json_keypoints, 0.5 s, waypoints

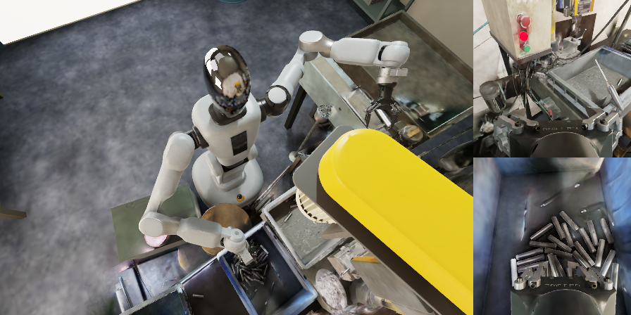R 543 -152 -142, 43 12 -89, 10 -99 -8, 34. L 295 582 293, 71 -39 -58, -49 -87 -2, 102. Camera 449 -196 1212, -32 16 -93, 45 89 0
{"right": {"points": [490.7, -165.4, -34.4, 540.3, -125.0, -139.4, 545.5, -178.1, -143.8]}, "left": {"points": [209.6, 629.2, 362.6, 265.3, 529.3, 291.7, 325.5, 635.2, 294.5]}}

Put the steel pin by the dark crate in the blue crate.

{"right": {"points": [493.6, -258.0, 63.6, 558.4, -196.9, -21.4, 580.3, -247.1, -23.1]}}
